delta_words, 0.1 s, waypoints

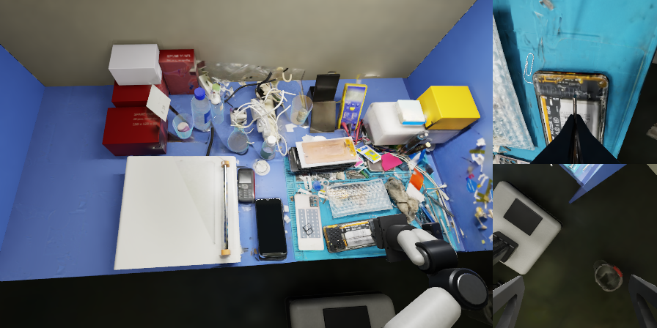R 683 485 -75, -8 97 22, 73 -9 67, 89. L 364 695 80, -4 99 17, 13 17 -98, 2. Camera 736, 3 93 37, 100 -3 0

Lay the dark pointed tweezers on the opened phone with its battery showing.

L left 1 down 4 away 3 ccw 1 close 2
